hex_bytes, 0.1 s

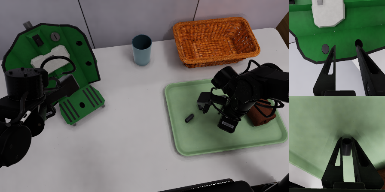R 273 655 222, 1 100 0, 46 0 89, 13. L -291 479 257, -34 57 75, 30 82 -49, 29. Camera 674, 0 90 44, 100 0 0

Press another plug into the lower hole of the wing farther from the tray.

8038037C9800800800F64800800800800800800AFA
